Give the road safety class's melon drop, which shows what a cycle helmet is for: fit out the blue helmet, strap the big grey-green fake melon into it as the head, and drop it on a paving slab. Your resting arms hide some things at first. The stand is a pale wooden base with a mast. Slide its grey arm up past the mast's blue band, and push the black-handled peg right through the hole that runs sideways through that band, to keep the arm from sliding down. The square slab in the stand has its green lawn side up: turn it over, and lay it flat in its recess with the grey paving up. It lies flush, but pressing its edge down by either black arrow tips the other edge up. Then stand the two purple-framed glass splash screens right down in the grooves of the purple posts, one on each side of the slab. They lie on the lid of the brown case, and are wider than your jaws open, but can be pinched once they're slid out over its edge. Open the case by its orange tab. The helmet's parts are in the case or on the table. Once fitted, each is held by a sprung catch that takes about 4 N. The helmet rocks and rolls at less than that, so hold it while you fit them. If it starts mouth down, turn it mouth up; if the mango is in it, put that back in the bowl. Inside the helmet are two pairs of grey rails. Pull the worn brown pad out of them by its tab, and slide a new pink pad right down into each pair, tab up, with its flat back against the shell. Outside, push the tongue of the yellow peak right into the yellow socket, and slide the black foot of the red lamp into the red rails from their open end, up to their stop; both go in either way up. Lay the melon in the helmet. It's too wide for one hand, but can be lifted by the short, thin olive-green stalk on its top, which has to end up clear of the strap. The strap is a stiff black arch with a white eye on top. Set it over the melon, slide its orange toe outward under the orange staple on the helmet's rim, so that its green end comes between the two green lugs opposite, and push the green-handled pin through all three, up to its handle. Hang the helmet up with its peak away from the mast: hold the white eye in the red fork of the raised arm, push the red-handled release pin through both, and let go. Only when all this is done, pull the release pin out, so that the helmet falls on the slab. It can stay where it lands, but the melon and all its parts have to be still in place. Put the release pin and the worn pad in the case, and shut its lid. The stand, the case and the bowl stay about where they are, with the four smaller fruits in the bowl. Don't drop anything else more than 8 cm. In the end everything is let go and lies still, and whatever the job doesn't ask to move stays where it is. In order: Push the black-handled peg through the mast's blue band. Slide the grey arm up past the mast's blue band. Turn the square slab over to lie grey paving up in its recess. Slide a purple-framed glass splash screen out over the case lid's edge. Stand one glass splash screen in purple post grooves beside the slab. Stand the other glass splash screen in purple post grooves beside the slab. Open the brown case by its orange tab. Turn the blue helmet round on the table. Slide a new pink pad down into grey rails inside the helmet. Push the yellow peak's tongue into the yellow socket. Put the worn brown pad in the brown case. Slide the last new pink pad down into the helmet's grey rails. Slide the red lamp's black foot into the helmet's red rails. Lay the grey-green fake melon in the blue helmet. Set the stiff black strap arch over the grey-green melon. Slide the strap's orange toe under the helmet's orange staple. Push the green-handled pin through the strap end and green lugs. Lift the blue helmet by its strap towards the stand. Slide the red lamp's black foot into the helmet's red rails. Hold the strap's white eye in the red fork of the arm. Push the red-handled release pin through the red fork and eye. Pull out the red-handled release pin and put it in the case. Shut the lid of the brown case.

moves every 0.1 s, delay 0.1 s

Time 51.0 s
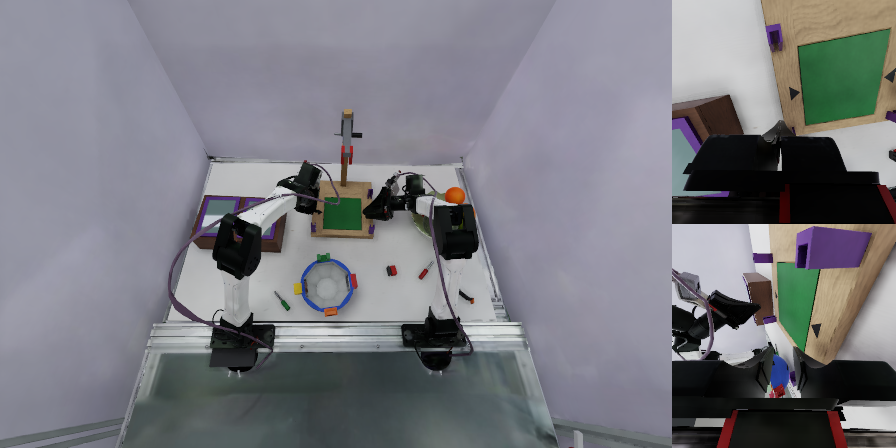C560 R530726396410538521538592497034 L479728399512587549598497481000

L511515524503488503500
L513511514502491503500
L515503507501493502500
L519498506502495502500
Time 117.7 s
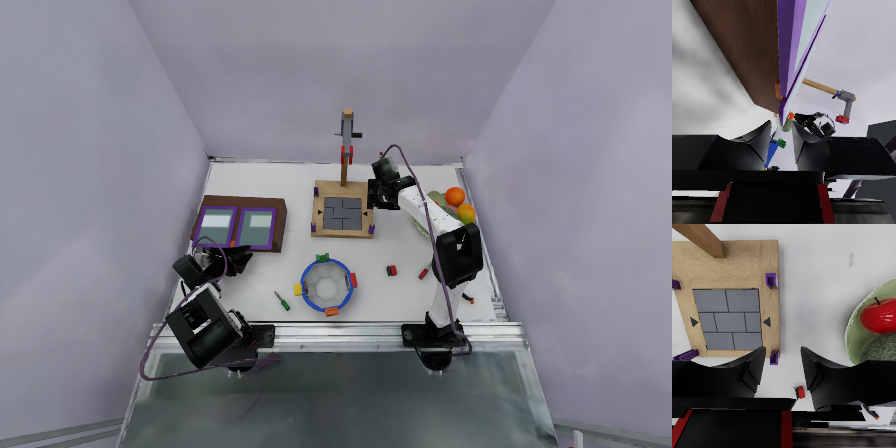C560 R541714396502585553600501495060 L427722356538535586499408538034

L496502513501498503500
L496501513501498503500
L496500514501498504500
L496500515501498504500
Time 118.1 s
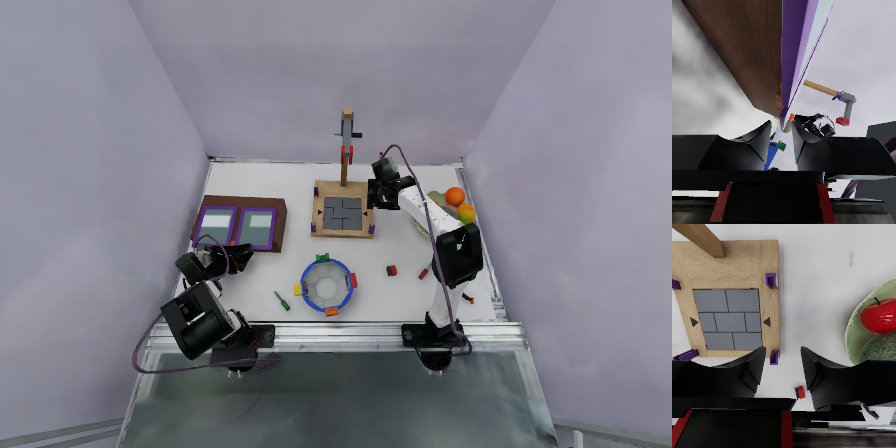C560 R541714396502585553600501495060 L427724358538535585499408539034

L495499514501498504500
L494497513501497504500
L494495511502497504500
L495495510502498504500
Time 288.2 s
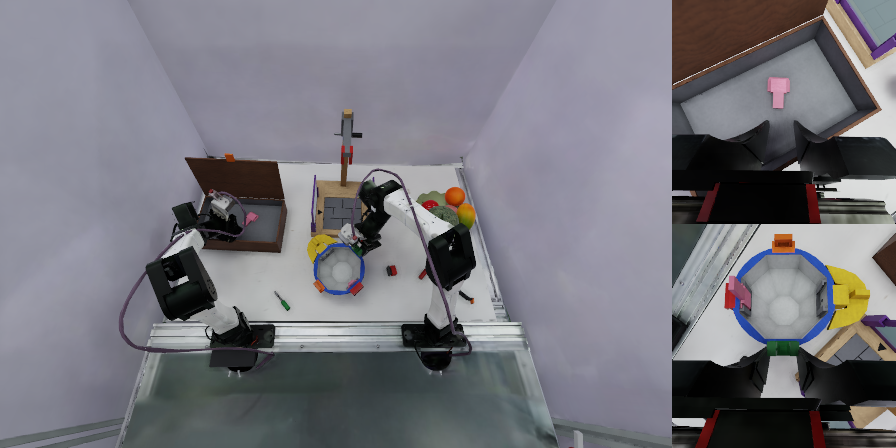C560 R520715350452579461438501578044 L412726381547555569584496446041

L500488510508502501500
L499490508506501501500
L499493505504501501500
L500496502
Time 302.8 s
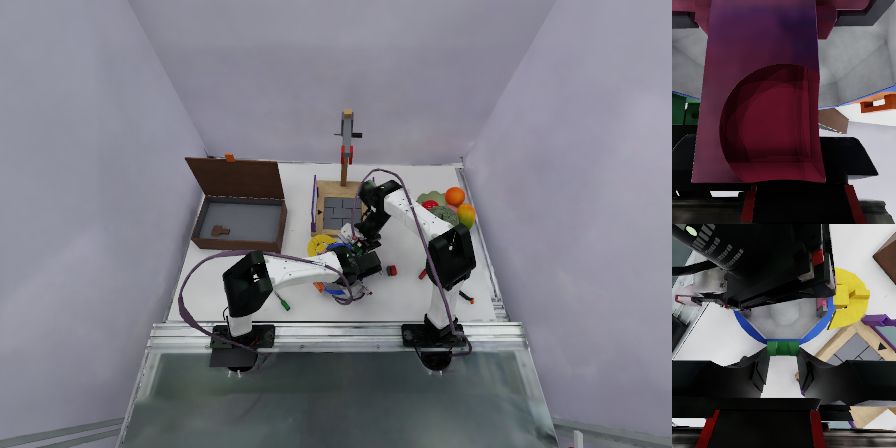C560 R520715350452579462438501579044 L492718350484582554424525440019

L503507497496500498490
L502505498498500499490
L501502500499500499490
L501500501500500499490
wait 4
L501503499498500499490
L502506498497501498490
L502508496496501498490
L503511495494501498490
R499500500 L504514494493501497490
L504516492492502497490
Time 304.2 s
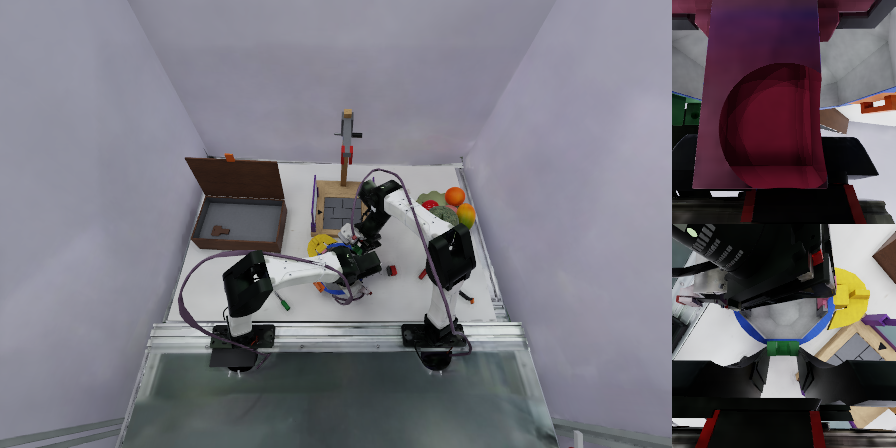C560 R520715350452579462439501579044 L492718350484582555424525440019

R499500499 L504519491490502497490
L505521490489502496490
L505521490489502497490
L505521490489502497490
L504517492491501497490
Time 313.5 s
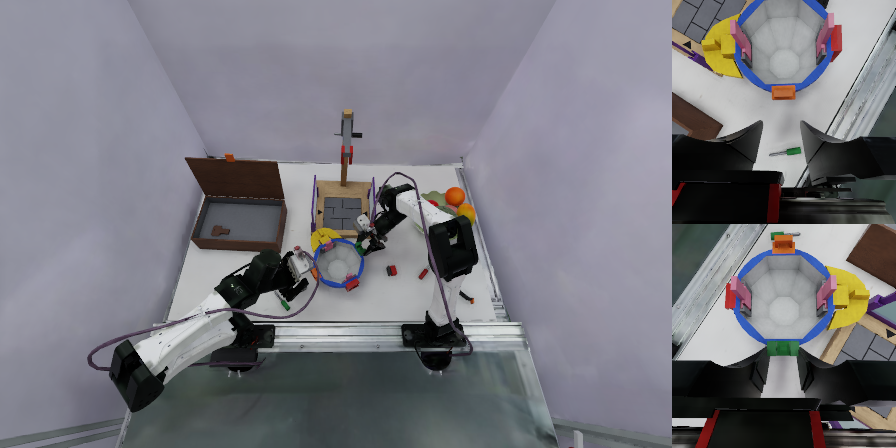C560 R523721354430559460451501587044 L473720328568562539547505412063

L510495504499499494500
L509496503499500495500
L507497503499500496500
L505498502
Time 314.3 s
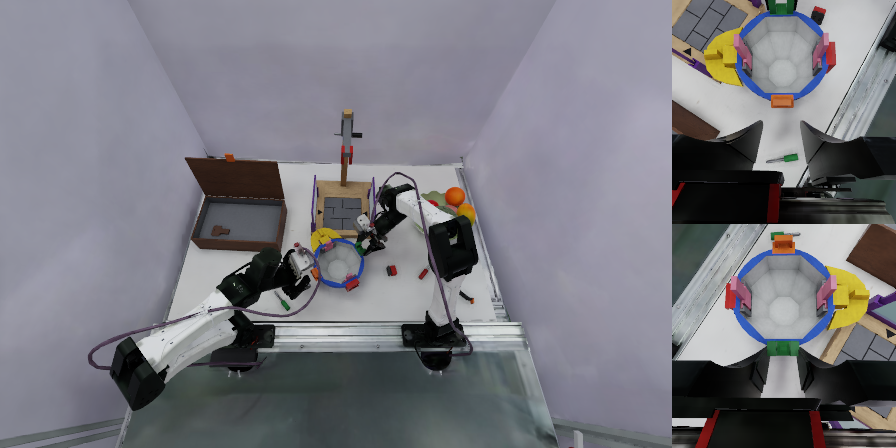C560 R523721354430559460451501587044 L476719329571558539548500412063

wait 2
L505504503
L510507506
L514510508
L511508507
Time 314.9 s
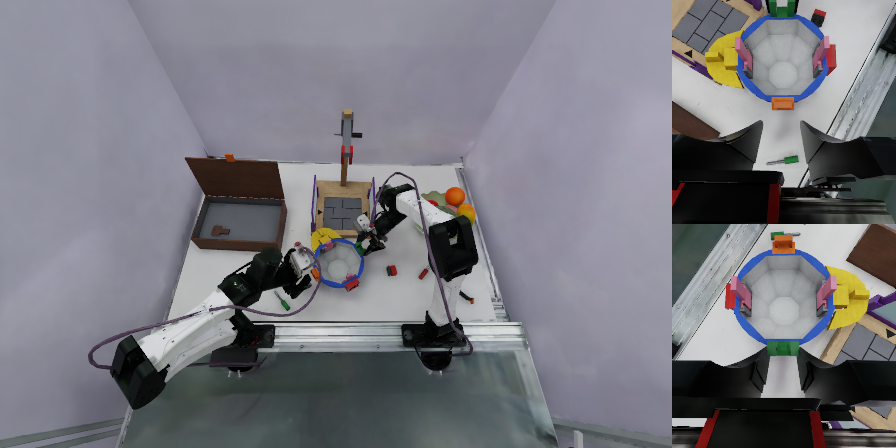C560 R523721354430559460451501587044 L478720331572558539548500412063

L510507505
L509503505503498500500
L509502506503498500500
L508505506
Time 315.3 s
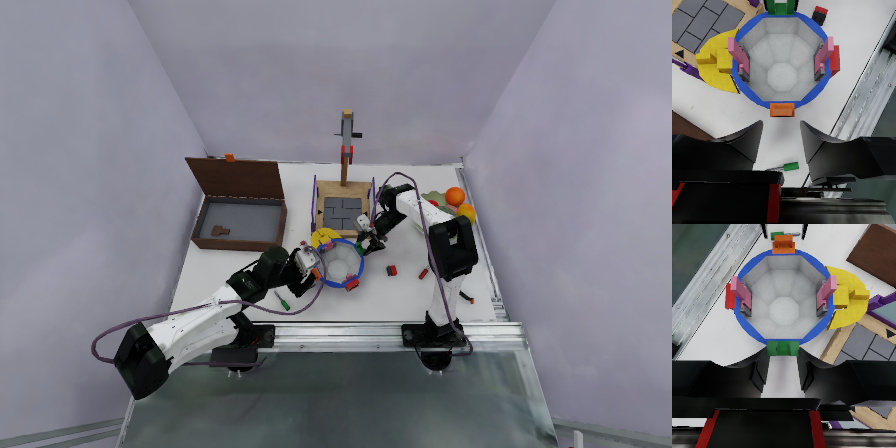C560 R523721354430559460451501587044 L480722331572559538547499412063

L507506507
L507506506
L507505505
L505503503
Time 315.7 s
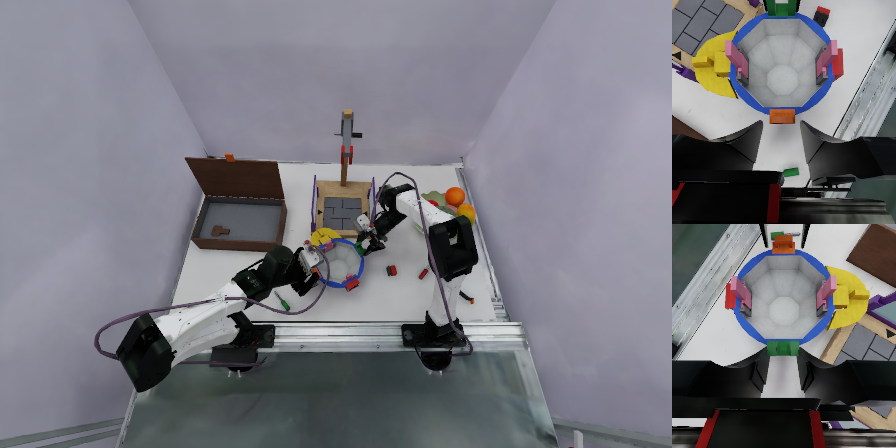C560 R523721354430559460451501587044 L483724333571559538548500412063

L502502502
L501501501
L500502501
L500502501
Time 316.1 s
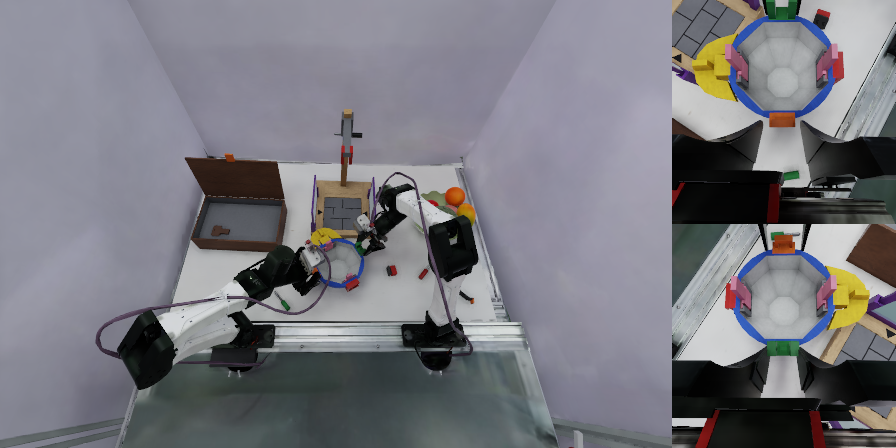C560 R523721354430559460452501587044 L483724333571558539548500412063

L500502500
L500502500
hold
hold
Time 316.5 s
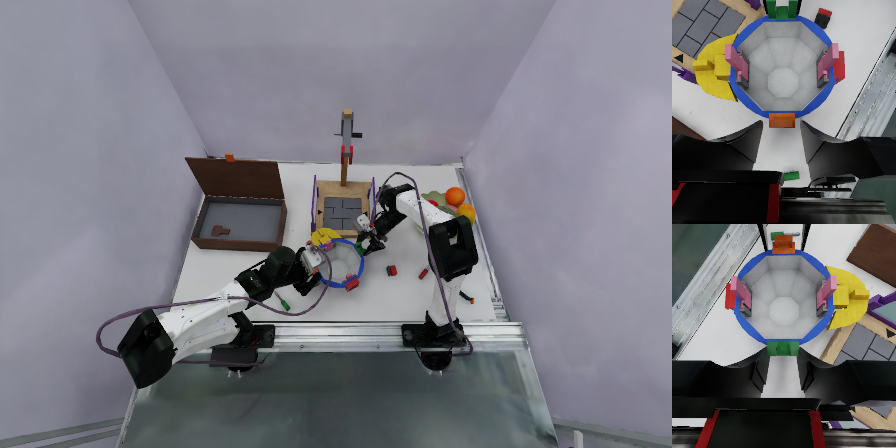C560 R523721354430559460452501587044 L484724333570559540549501413063

hold
hold
L500500500500500499460
L500500500500500499460
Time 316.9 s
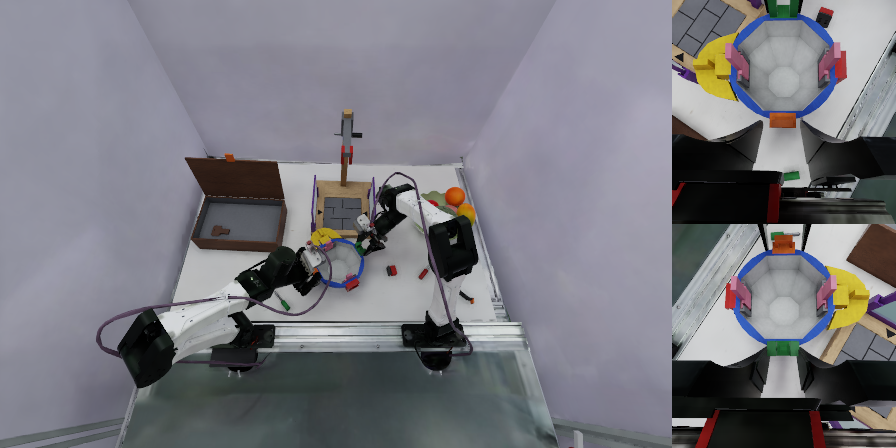C560 R523721354430559460452501587044 L483724333570559540549501413058

L500500500500500499460
L499500500500500500461
L499500500500500500461
L499500500500500500461
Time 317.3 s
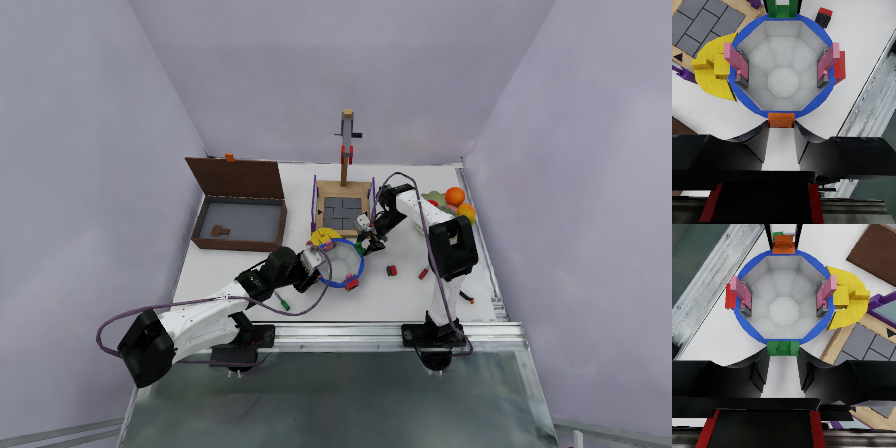C560 R523721354430559460452502588044 L484725333570559540549501413040

hold
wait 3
R500500500501500500522
R500500500501500500522
R500500500501500500521
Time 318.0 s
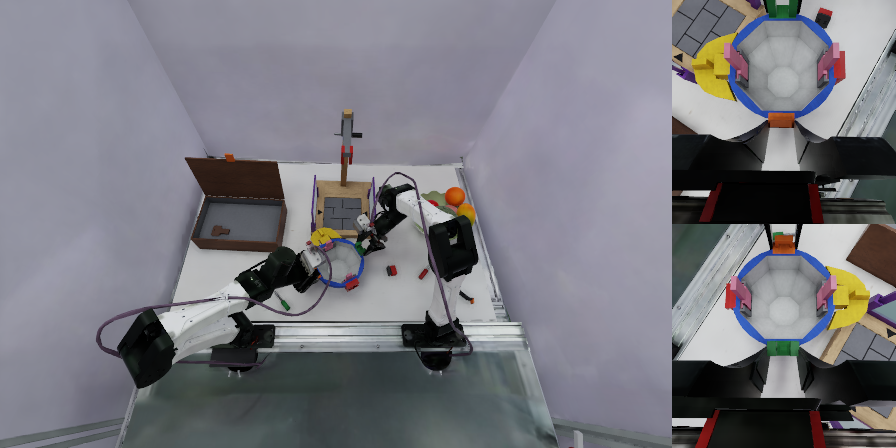C560 R522721354430559460452502588062 L484725333570558540549501413040

hold
hold
hold
hold
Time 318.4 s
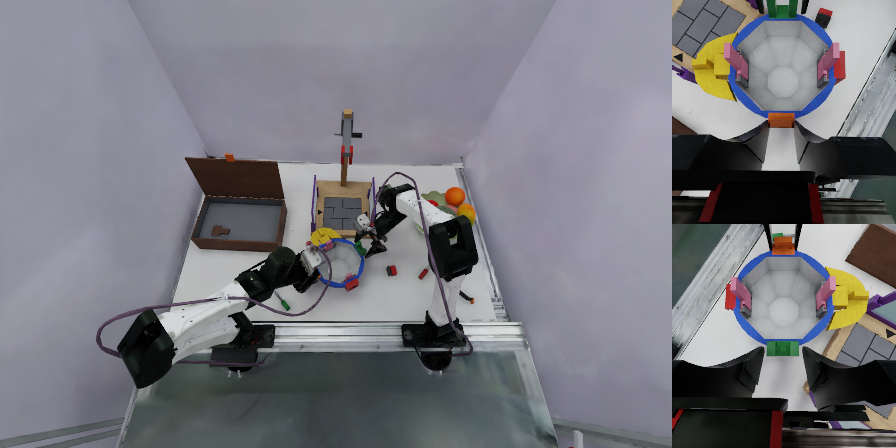C560 R522721354430559461452501588065 L484725333570558540549501413040

hold
hold
R501502499
R502502499
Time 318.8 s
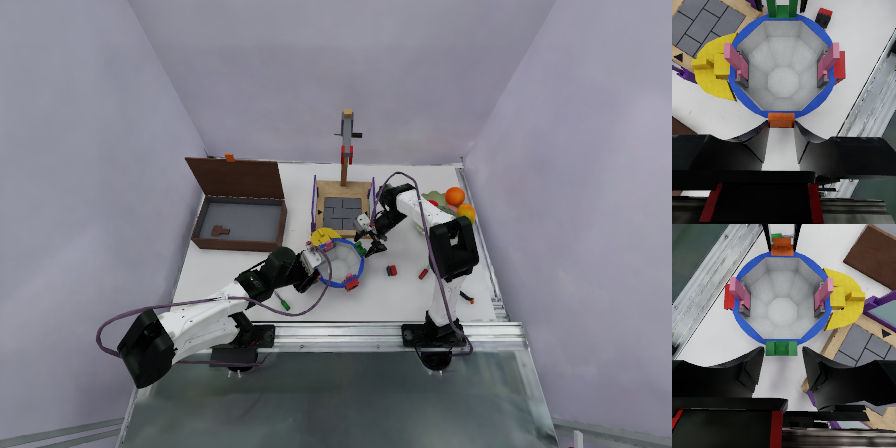C560 R522720354429559461452500588065 L484725333570558540549501413040

R509496503
R517490507
R522484510
R527480514
R531493499499504496491
R534508482497508493491
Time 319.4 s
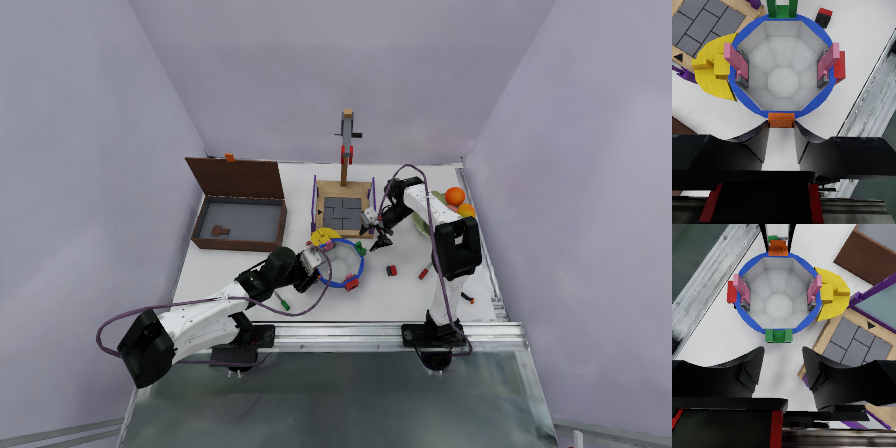C560 R528714359427559465455496589063 L484725333570558540549501413040

R536519469497511491493
R536517471501514491500
R535516478505516491500
R534519482504517491500
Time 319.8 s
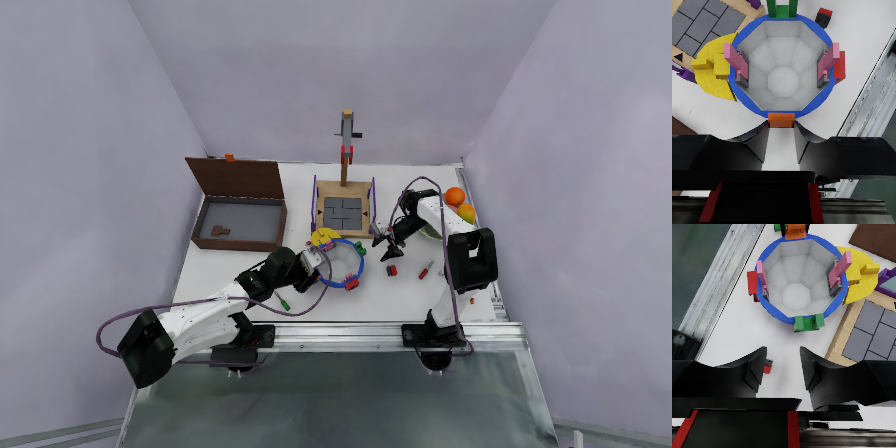C560 R538718346427562472465501594056 L483725333570558540549501413040

R536523485503517491500
R536524489502516491500
R534523491502514491500
R524518496501510493500
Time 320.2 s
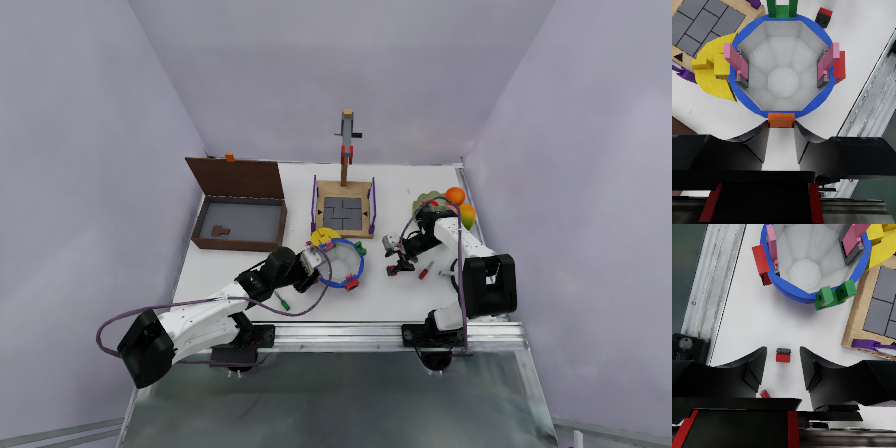C560 R547722340427567484479500598056 L483725333570558540549501413040

R520516503501506494500
R518516509500504495500
R518518510499503496500
R517519507498502496500
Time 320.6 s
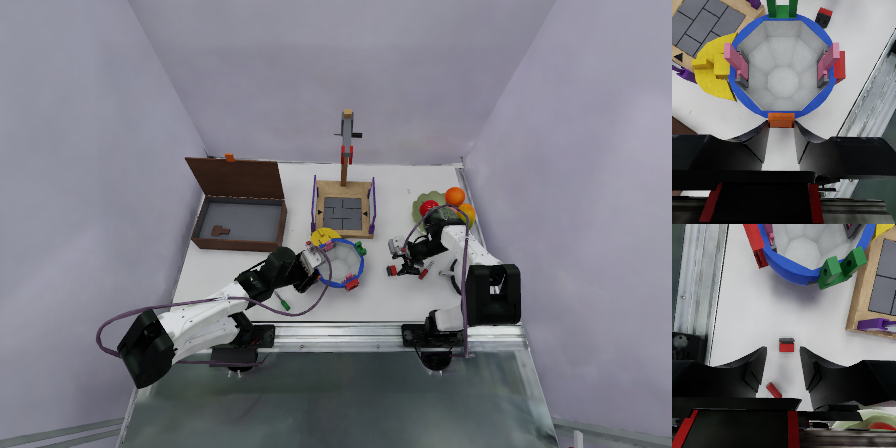C560 R552725340429570492487498599056 L483725333570558540549501413040

R514518505498500497500
R513516504498500497500
R512515504
R512515504499499497500
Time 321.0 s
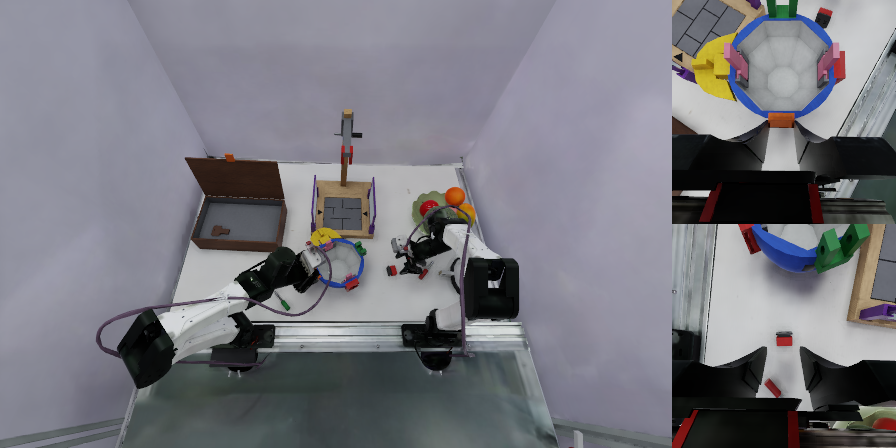C560 R555728342429570493489499599056 L483725333570558540549501413040

R512515504
R510513503
R508511502
R506509500
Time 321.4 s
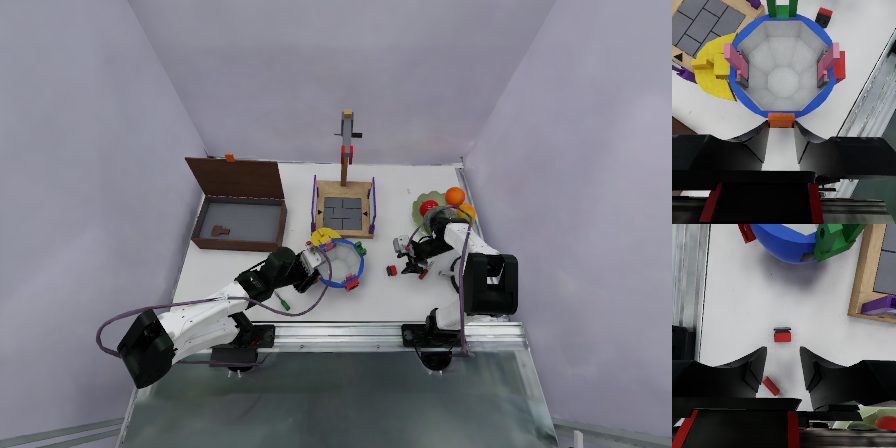C560 R557730343430571493489499599056 L483725333570558540549501413040

R506509500
R505508500498500498500
R505508499497500498500
R504507499
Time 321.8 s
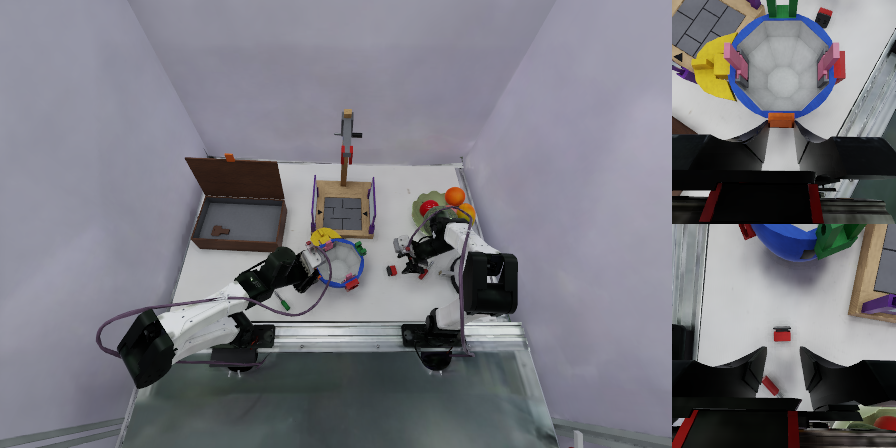C560 R557730343430571493489499599056 L483725333570558540549501413040

R503505499
R502502500
hold
hold
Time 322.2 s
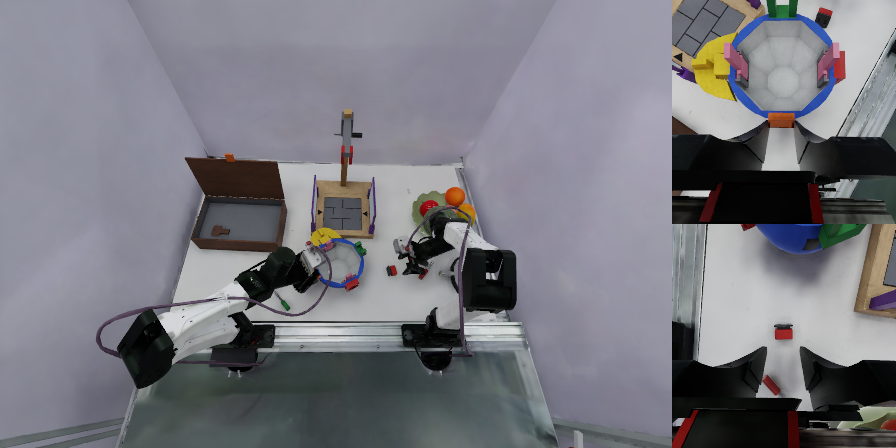C560 R558732343431572492489501599056 L483725333570559540549501413040

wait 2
R495508500500499500500
R492515499
R489520498500498500500
R490516497
R490513499
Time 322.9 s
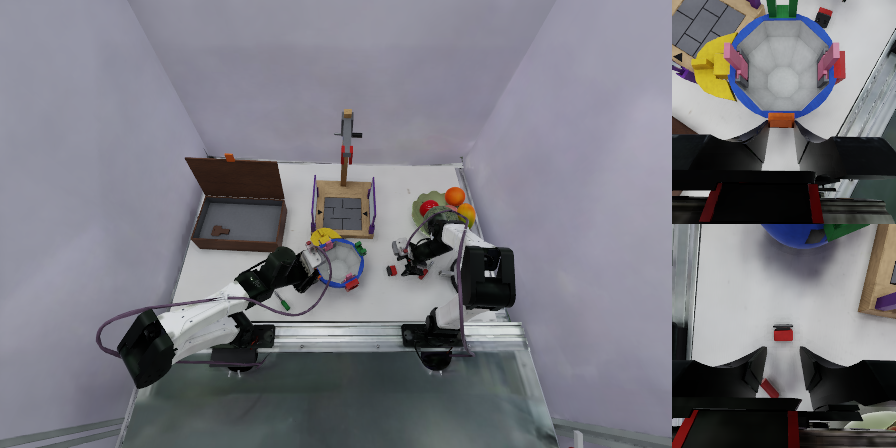C560 R558736342431572491487500599056 L483725333570559540549501413040

R492511500
R491512498
R491512497499500500500
R491511498
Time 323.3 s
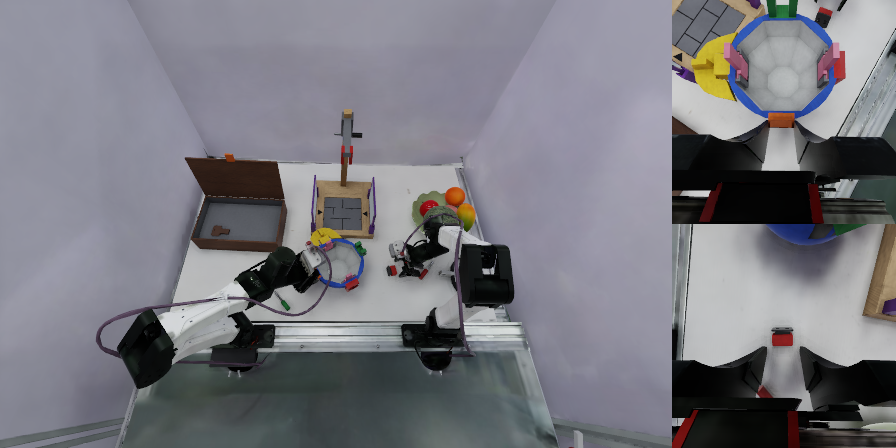C560 R556739343432572491486499599056 L483725333570559540549501413040

R492510498
R492510498
R492508497
R493505497
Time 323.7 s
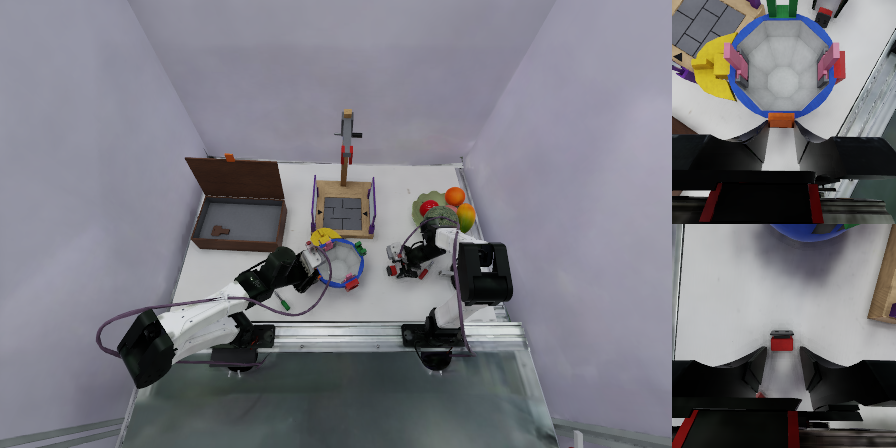C560 R555742343432573491486498599056 L483725333570559540549501413040

R495503497
R496502497
R496502496
R496502496497501501500
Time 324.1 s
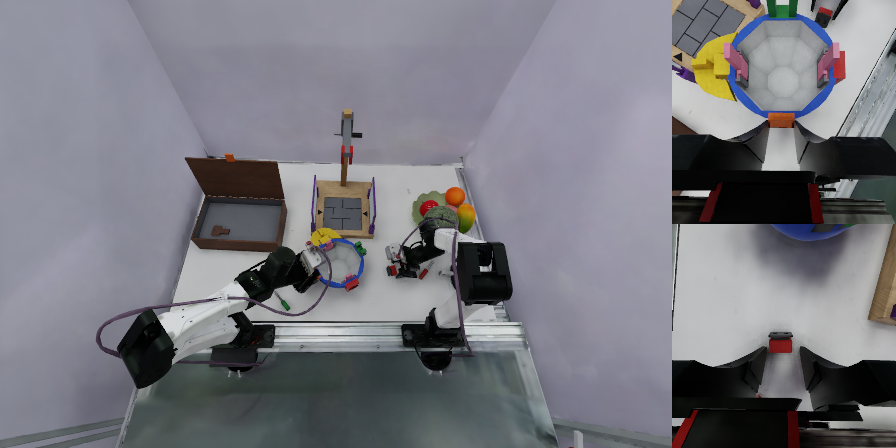C560 R554742343432573492486498599056 L483725333570559540549501413040

R496501496
R497500498
R497499499
R498499499
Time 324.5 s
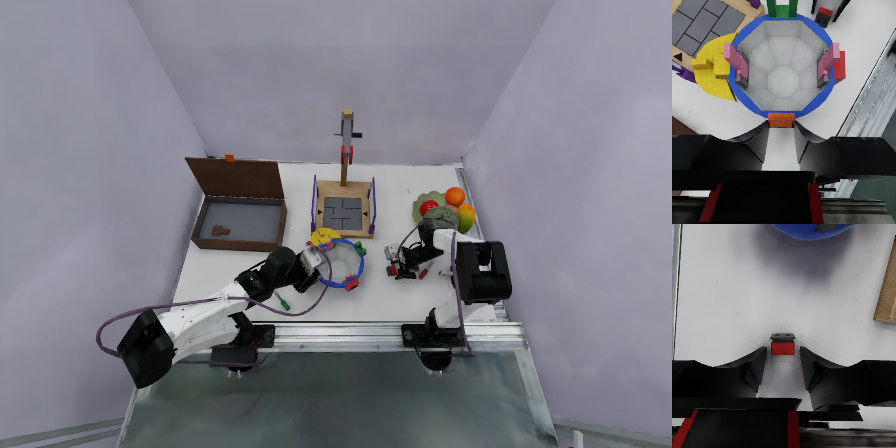C560 R554743342432573491486500599056 L483725333570559540549501413040

R498499500
hold
hold
hold
hold
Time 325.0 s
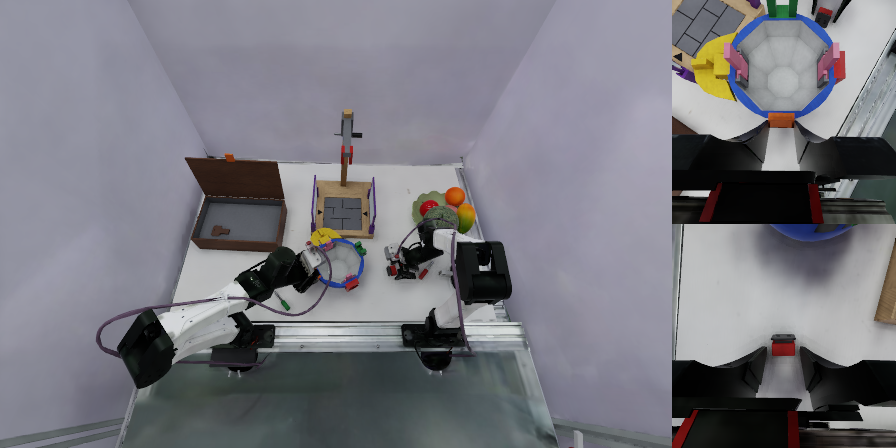C560 R553743342432572490487501599056 L483725333570559540549501413040

hold
hold
R500500500501500500460
R500500500501500500460
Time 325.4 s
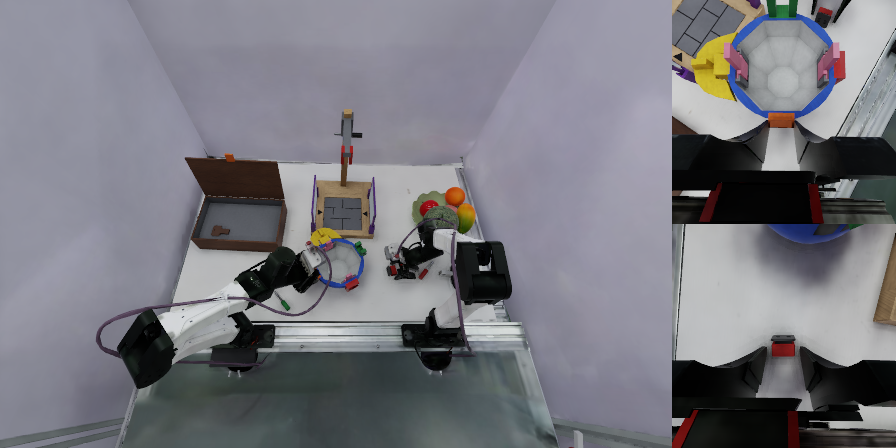C560 R553743342431572490487501599051 L483725333570559540549501413040

R500500500500500500460
R500500500500500499467
R501500500500500499467
R501500500500500499467
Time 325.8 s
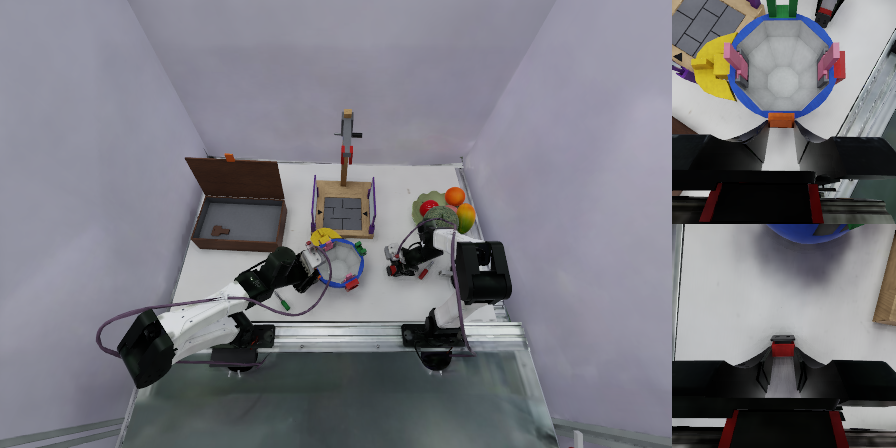C560 R553743342431572490487500599033 L483725333570559540549501413040

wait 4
R500481499500502499490
R499463499500503499490
R495459497500509498490
R492462497500515498490
R489477492497521497490
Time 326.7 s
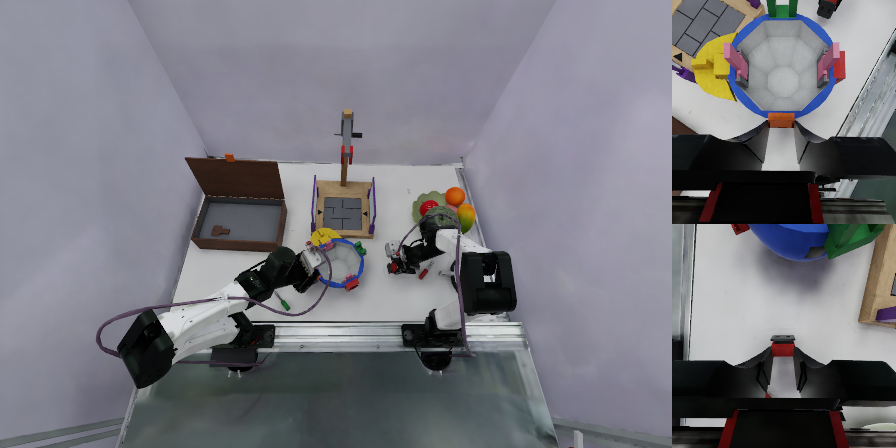C560 R552735342431572495491498600033 L483725333570559540549501413040

R489490489494526497490
R489497491494529496490
R490498497496531496490
R490496502498533496490
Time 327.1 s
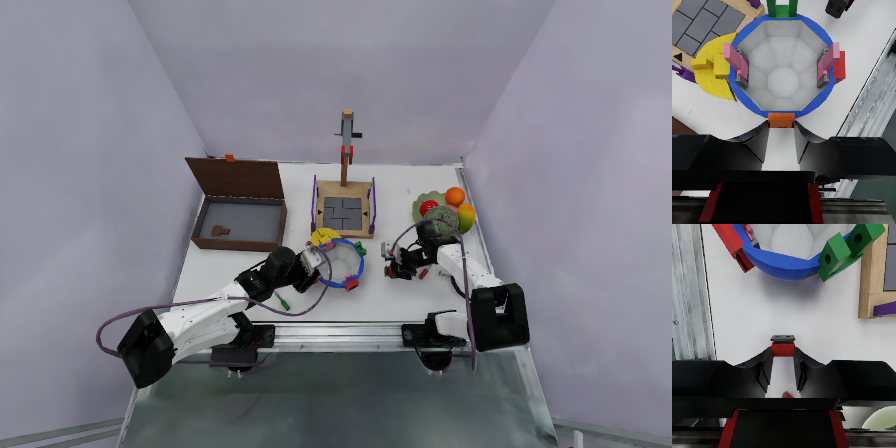C560 R547730336433574505510502599033 L483725333570559540549501413040

R490496505499534496490
R490495506499535496490
R490495507499535496490
R491495508500536496490
